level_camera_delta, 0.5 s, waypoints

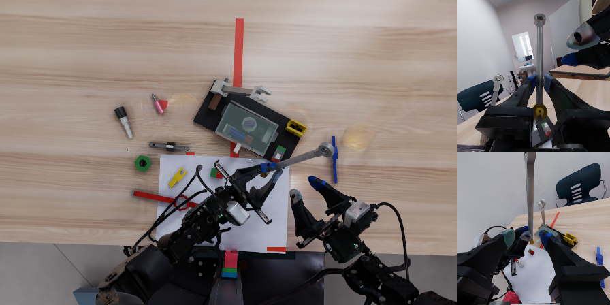R 140 985 7, -57 4 82, 72 50 47, 45. L 92 1016 39, 75 -35 56, 65 25 -71, 12. Camera 1209, 0 100 7, 100 0 0

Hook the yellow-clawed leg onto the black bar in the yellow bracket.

R483500539501501502476 L500500500500500500488
